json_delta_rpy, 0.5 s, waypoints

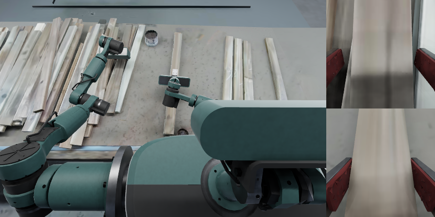R 555 40 46, 68 -7 -73, -11 -99 -1, 49. L 729 374 30, 50 -2 -87, -3 -100 1, 67. Camera -2 105 759, 45 0 -89, 0 -100 0

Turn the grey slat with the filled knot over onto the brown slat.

{"right": {"position": {"x": -0.3, "y": 1.3, "z": 0.8}, "rotation": {"roll": 0.5, "pitch": 0.0, "yaw": 0.1}, "grip": 0.98}, "left": {"position": {"x": 0.3, "y": -0.2, "z": 0.1}, "grip": 0.30}}
